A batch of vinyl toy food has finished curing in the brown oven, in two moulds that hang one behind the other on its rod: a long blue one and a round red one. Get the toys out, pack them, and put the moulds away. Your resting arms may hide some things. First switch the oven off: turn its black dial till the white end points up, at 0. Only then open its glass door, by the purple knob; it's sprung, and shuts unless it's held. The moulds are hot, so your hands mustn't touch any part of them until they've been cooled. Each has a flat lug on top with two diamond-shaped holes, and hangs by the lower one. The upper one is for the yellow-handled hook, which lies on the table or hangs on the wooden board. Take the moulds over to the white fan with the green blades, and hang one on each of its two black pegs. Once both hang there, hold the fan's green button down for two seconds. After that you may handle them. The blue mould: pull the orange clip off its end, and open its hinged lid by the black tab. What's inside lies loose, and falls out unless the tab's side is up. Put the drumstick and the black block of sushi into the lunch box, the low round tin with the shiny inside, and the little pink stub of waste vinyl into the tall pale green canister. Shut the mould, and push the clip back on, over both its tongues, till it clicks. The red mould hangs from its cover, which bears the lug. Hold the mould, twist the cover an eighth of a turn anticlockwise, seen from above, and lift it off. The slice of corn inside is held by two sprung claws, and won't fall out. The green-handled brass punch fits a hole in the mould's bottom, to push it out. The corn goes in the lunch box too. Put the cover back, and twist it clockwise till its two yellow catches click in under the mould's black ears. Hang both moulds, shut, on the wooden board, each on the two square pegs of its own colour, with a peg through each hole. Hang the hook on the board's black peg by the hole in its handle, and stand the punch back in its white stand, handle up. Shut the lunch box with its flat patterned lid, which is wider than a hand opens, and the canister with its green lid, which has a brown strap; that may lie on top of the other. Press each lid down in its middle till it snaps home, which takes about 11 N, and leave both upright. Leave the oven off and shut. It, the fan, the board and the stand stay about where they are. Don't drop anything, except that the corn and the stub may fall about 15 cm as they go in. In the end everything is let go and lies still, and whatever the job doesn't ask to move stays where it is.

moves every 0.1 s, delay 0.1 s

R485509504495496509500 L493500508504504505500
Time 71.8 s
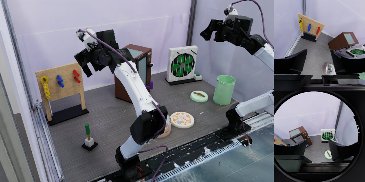C532 R595600548460496591591512540088 L457612481442531576570470565088

R470517508491491518500 L487499516507508511500
R456529515484487529462 L472504521510510518460
R448533519481485537462 L460500522514510525460
R445531520480485542473 L451503521514509529469
R444528519480484544500 L447503521514509531495
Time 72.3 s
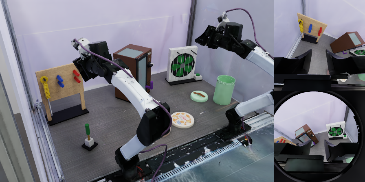C532 R585614554453503588583536543051 L447624485443525578573472562049

R447521518482485544500 L449499519514508532500
R451514519484486545500 L450496517514507533500
R452511518485486545500 L452495515513507533500
R453510519485486545500 L453494513513506534500
R455505518486486546500 L453496512512505534500
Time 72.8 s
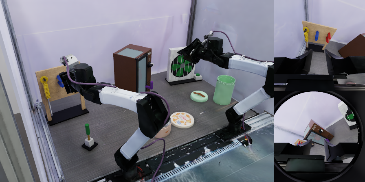C532 R565637563439508579553578533050 L426638490443505582580483557046

R455503517487485546500 L455498511512505533500
R455507516486485543500 L455496511511504532500
R454511514486485541500 L453494511510504531500
R461509516488489534500 L460500510507502524500
R467508518491493528500 L466508508505501517500
